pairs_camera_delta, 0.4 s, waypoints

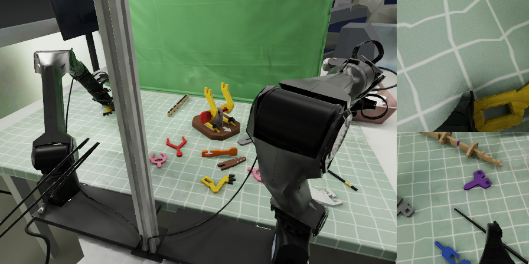R 352 -60 662, 29 19 94, 92 20 -33, 38. L -399 -122 1160, 31 51 80, 78 34 -52, 64. Camera 531, 0 -84 -54

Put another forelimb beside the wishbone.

R: position x=+0 y=+0 z=+0 grip=-1 | L: position x=+30 y=-17 z=-25 rotation rx=-5.1 ry=-3.8 rz=-2.4 grip=-40
